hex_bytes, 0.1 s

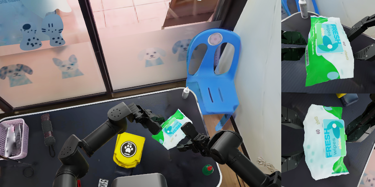R 204 1242 360, -30 90 31, 73 1 68, 64. L 91 1230 473, 55 80 23, -60 57 -56, 8. Camera 1281, -2 89 46, 100 2 0

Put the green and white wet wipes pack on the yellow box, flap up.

80080080080080080067B8037FF8037F77FF803EEC
